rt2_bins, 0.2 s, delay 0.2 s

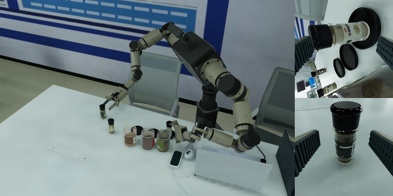R 629 -102 81, 84 41 -35, 44 -90 0, 61. L 300 291 82, 2 -85 -53, -1 53 -85, 75. Camera 927 1531 1276, -29 -77 -56, -94 35 0

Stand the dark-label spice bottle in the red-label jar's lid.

0 134 131 126 128 128 128 47 128 128 128 128 128 128 1
